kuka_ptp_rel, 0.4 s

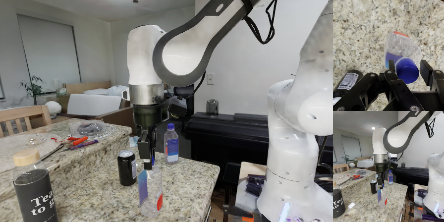R joints 12 -21 14 -155 8 135 0, 355 164 169, 0 0 -100, -35 94 0, 42. Camera 117 538 420, 42 -87 -24, -90 -43 -2

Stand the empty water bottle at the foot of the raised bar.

PTP_REL {A1 0.06, A2 -0.13, A3 -0.29, A4 -0.07, A5 0.33, A6 0.06, A7 -0.58}
GRIP(0.0)
